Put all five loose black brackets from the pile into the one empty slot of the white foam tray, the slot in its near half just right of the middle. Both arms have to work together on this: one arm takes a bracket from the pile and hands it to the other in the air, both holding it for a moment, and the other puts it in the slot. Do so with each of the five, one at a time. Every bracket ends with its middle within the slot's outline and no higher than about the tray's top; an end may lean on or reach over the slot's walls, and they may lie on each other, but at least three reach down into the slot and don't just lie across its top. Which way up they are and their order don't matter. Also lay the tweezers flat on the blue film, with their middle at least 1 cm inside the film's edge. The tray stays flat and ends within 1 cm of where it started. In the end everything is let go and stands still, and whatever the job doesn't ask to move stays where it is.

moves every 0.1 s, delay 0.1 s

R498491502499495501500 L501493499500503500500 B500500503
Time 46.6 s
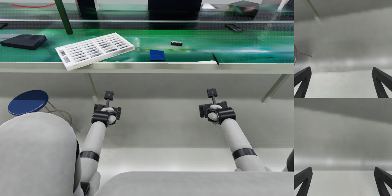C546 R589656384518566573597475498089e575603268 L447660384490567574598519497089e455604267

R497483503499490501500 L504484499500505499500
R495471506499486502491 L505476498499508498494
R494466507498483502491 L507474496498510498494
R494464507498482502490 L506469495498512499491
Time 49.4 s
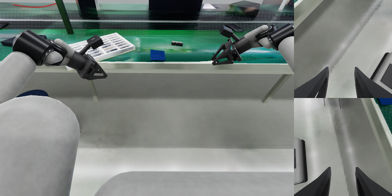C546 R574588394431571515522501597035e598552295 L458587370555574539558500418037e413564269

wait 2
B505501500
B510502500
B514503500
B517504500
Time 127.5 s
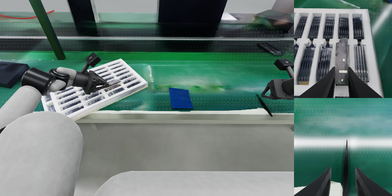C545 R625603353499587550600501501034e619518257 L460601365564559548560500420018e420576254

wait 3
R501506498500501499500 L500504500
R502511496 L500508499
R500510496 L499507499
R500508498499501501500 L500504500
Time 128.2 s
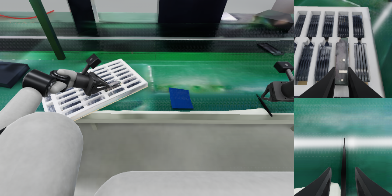C545 R626606352501587550600499500034e620518258 L460603365564559548560500420018e421576253

R500507500 L500501501
R500508499 L500502501
R500507499 L500502501
R500507499
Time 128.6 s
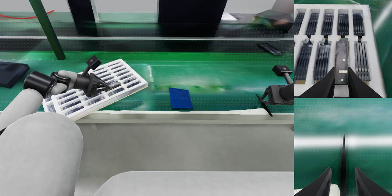C545 R626609351501587549600500499034e620520258 L460604365564560548560500420018e421577253

R500507500 L500501500
R500508500
R500505500
hold
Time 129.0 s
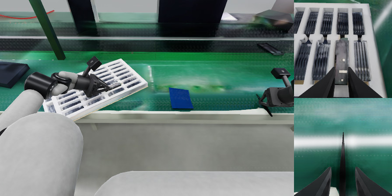C545 R626612351501587549600500499034e620521259 L461605365564560548560500420018e421577253

hold
hold
hold
R499499500501501500472 L499500501500500500514
R500499500501501500472 L499500501500500500514
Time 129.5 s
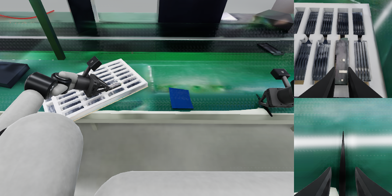C545 R626612351501587550600500499028e620521259 L460605365564559548560500420020e421577253

R499500499500500500485 L500500500500500500509
hold
hold
hold
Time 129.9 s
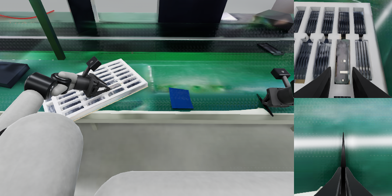C545 R627612352501587550600499499006e620521259 L460605365564560548560500420031e421577253

hold
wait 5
R500492500 L500493500
R501485500 L500486500
R496474501 L498476499
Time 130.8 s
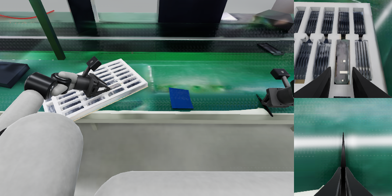C545 R626611351501587549600500499006e620520259 L460605365564560548560500420031e421577253

R490466503501499499500 L496469499
R477472505501497499500 L492469496
R470483505501497499500 L490473493
R469491503500497500500 L490479493
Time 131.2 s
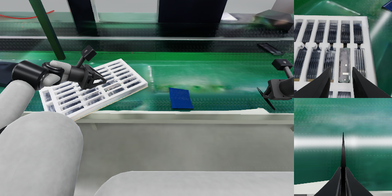C545 R620601351500587550600499500006e619517256 L458593365564558550561501421031e419574253

R467496503500497500500 L492483492
R465497504500497500500 L490485490
R461498505500496500500 L489484491
R474498504500497500500 L494491493
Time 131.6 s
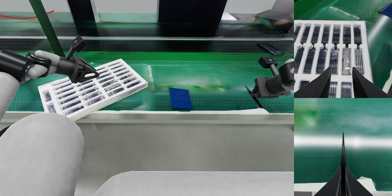C545 R607600352498587549600500504006e619516258 L453584363564558550561502421031e418572252

R475498504501497500500 L497494494
R470498504501497499500 L497494494
R463498504501497500500e481482516 L495491495
R473491510502497500500 L497495496
